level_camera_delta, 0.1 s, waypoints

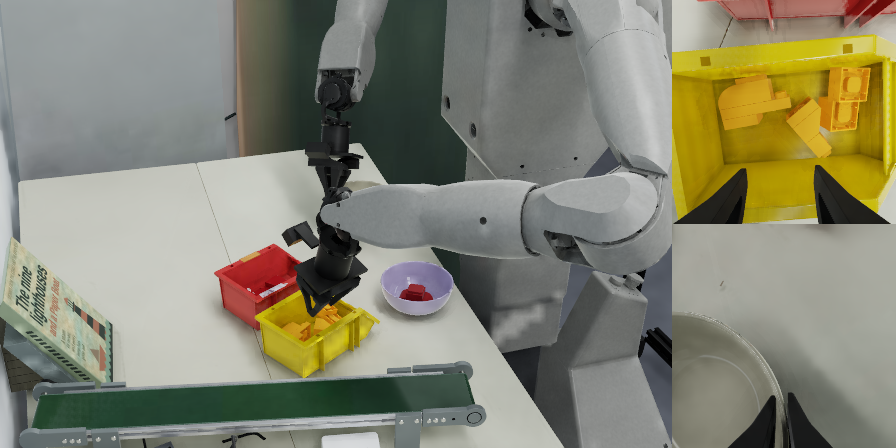R -8 979 1724, -6 85 -53, -93 15 34, 7. L -25 953 1321, -19 96 22, 75 0 66, 40. Camera 1054, 0 52 86, 100 0 0

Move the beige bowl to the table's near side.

R511501488499503498493 L499506504499501498501
